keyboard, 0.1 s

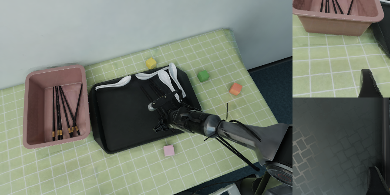R 79 731 212, -15 95 26, 84 -2 54, 26. L -230 594 -58, -10 50 86, 98 -10 17, 31. Camera 758, 0 92 39, 100 0 0

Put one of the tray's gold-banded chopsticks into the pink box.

R> f5 L> d3 r3 w5 k2 e2 j1 x1
